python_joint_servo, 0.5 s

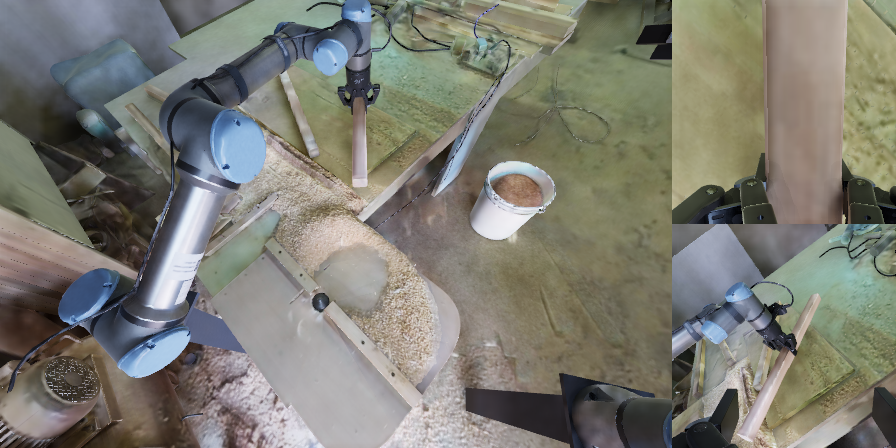R joints -73 -75 -124 -4 121 19, 488 -379 461, 61 72 -34, 53 -69 -50, 87. L joints -110 -151 -34 -82 93 -32, 780 114 98, 8 3 -100, 19 -98 -1, 42. Camera -21 -56 716, 47 21 -86, 22 -97 -11
right.servo_j([-1.277, -1.309, -2.164, -0.069, 2.108, 0.329])
right.gripper.move(0.087)
left.servo_j([-1.921, -2.627, -0.590, -1.432, 1.628, -0.553])
left.gripper.move(0.042)

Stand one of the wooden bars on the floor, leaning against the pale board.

left.servo_j([-1.940, -2.544, -0.624, -1.480, 1.630, -0.572])
left.gripper.move(0.020)
